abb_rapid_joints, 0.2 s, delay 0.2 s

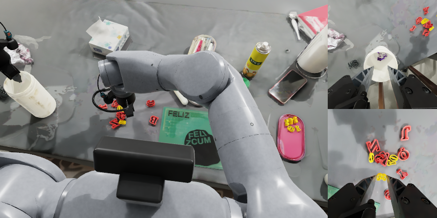R joints -2 -108 -39 -56 51 38 48, 372 148 49, 0 -1 -100, 93 38 0, 23. L joints -58 -38 98 -80 -73 35 -50, 361 502 212, 0 0 -100, -53 -85 0, 33. Camera 5 -28 864, 42 5 -90, 12 -99 0
T_ROB_R: MoveAbsJ [-1.6,-108.3,-39.3,-56.2,51.5,37.6,48.1], vmax, fine, tool0;
T_ROB_R: g_MoveTo 22.7;
T_ROB_L: MoveAbsJ [-57.8,-38.0,98.3,-80.1,-72.6,35.4,-50.4], vmax, fine, tool0;
T_ROB_L: g_MoveTo 33.2;

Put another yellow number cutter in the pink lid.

T_ROB_R: MoveAbsJ [1.1,-84.6,-29.7,-81.5,80.0,59.8,14.5], vmax, fine, tool0;
T_ROB_R: g_MoveTo 20.5;
T_ROB_L: g_MoveTo 32.5;
